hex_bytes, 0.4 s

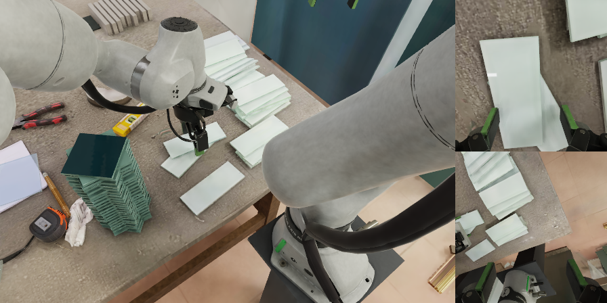R 227 388 684, -14 99 -7, 97 15 17, 91. L -88 691 541, 0 100 -3, 45 -3 -89, 81. Camera 710, 0 80 59, 100 -1 0

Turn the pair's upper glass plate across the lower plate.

8008008008008008000007FE7FD8068088038021DB
